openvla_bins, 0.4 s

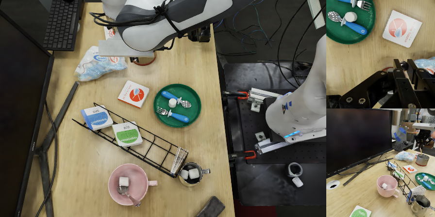R -90 -161 737, 2 36 93, -100 -3 3, 15. Camera 851, 0 -37 -93

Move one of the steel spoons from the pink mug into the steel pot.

128 100 158 122 133 139 1
